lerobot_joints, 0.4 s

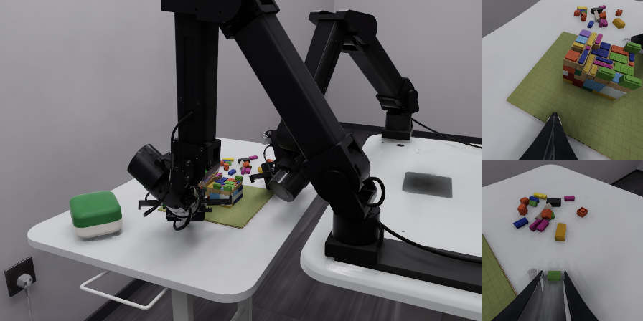R joints 67 142 79 -57 54 126, 249 -73 13, 61 -59 -53, -70 -72 0, 26. L joints -3 122 39 30 46 47, 345 154 16, 33 -75 -57, -91 -41 1, 0. Camera -72 841 409, 38 -86 -34, -91 -40 0
{"right_j1.pos": 67.4, "right_j2.pos": 141.6, "right_j3.pos": 79.4, "right_j4.pos": -57.4, "right_j5.pos": 54.0, "right_j6.pos": 126.2, "right_grip.pos": 29, "left_j1.pos": -3.2, "left_j2.pos": 122.4, "left_j3.pos": 38.9, "left_j4.pos": 29.6, "left_j5.pos": 46.4, "left_j6.pos": 47.2, "left_grip.pos": 0}

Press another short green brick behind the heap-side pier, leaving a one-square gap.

{"right_j1.pos": 67.3, "right_j2.pos": 141.6, "right_j3.pos": 79.3, "right_j4.pos": -57.4, "right_j5.pos": 54.0, "right_j6.pos": 126.1, "right_grip.pos": 11, "left_j1.pos": -3.2, "left_j2.pos": 122.4, "left_j3.pos": 38.9, "left_j4.pos": 29.6, "left_j5.pos": 46.4, "left_j6.pos": 47.2, "left_grip.pos": 0}
